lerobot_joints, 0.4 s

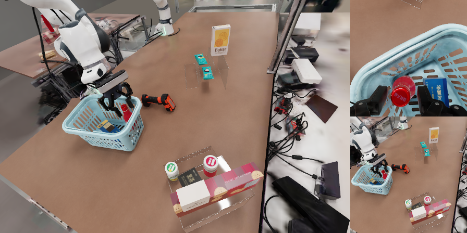R joints 2 -20 -38 -161 -20 160 1, 379 -217 162, 25 -8 -96, -30 -95 0, 48. Camera 841 -541 643, -36 56 -75, 91 41 -13
{"j1.pos": 1.8, "j2.pos": -19.7, "j3.pos": -37.7, "j4.pos": -161.3, "j5.pos": -20.1, "j6.pos": 160.1, "j7.pos": 0.7, "grip.pos": 75}

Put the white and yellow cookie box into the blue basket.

{"j1.pos": 1.6, "j2.pos": -19.6, "j3.pos": -37.7, "j4.pos": -161.0, "j5.pos": -20.7, "j6.pos": 160.0, "j7.pos": 1.1, "grip.pos": 75}
